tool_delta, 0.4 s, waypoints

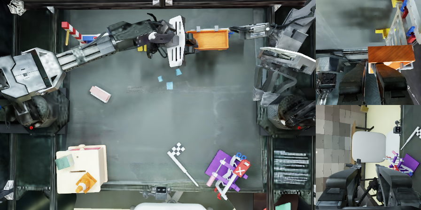R 220 479 24, -41 30 -86, -3 94 34, 26. L 111 707 204, 64 77 0, -1 1 100, 2. Camera 853, -3 100 2, 100 3 0

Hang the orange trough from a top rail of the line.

R500500500500500500500 L510503507501501498498
